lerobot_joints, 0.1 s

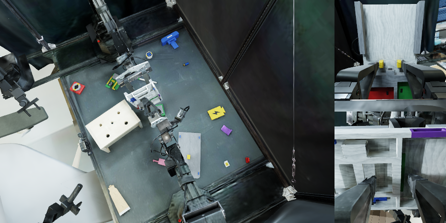R joints -7 -5 48 -9 -50 87, 16 2 256, -2 100 8, 17 8 -98, 37. L joints 6 -6 57 9 -57 5, 22 34 240, -3 -99 11, -99 1 -17, 42. Camera -40 -298 1037, 13 27 -95, 90 -44 0
{"right_j1.pos": -6.8, "right_j2.pos": -4.6, "right_j3.pos": 48.5, "right_j4.pos": -8.8, "right_j5.pos": -49.8, "right_j6.pos": 86.6, "right_grip.pos": 63, "left_j1.pos": 6.5, "left_j2.pos": -6.2, "left_j3.pos": 56.6, "left_j4.pos": 9.0, "left_j5.pos": -56.8, "left_j6.pos": 4.7, "left_grip.pos": 71}

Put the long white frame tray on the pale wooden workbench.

{"right_j1.pos": -7.0, "right_j2.pos": -4.7, "right_j3.pos": 49.0, "right_j4.pos": -8.9, "right_j5.pos": -49.6, "right_j6.pos": 86.4, "right_grip.pos": 0, "left_j1.pos": 6.3, "left_j2.pos": -6.8, "left_j3.pos": 56.5, "left_j4.pos": 8.8, "left_j5.pos": -57.2, "left_j6.pos": 4.9, "left_grip.pos": 0}
